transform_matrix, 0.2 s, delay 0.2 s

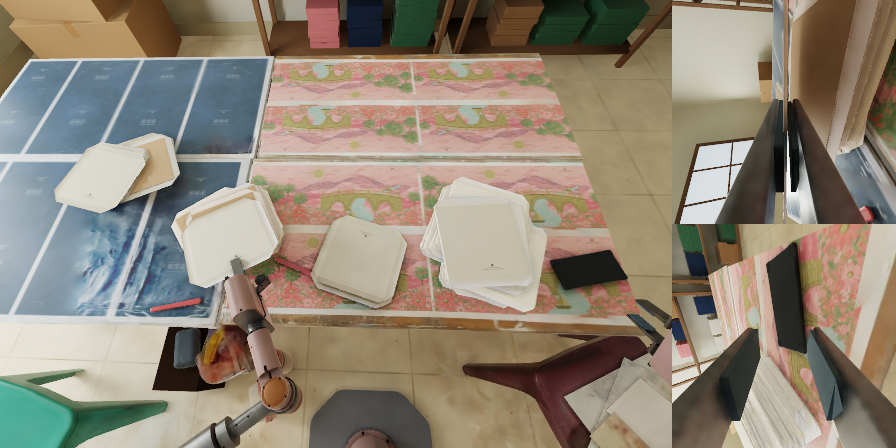R 442 -520 104, 79 -3 -61, -61 1 -79, 32. L 527 350 109, 86 46 -20, -18 -10 -98, 2. Camera 318 93 757, 44 4 -90, 3 -100 -3
right matrix: -0.031 -0.612 0.790 0.442 -0.999 0.008 -0.033 -0.520 0.014 -0.791 -0.612 0.104; gripper: 0.032
left matrix: 0.473 -0.181 0.862 0.527 -0.881 -0.095 0.464 0.350 -0.002 -0.979 -0.204 0.109; gripper: 0.002

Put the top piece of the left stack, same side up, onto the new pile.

right matrix: -0.030 -0.612 0.791 0.442 -0.999 0.008 -0.032 -0.521 0.013 -0.791 -0.612 0.105; gripper: 0.033
left matrix: 0.371 -0.206 0.905 0.527 -0.929 -0.082 0.362 0.314 -0.001 -0.975 -0.222 0.111; gripper: 0.000
